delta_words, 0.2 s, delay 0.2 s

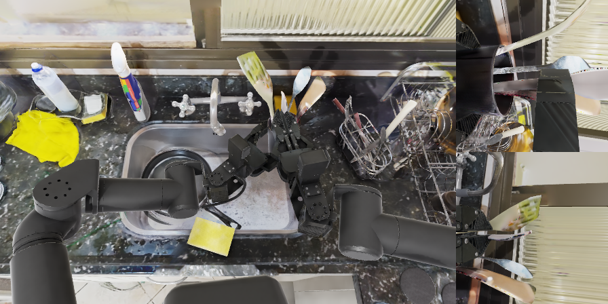R 136 575 375, -18 7 98, 98 -4 18, 6. L 166 679 395, 75 2 66, 66 -11 -74, 73. Camera 1015, 1 90 44, 100 -1 0

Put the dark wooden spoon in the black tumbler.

R right 0 tipaway 0 open 16 L close 23
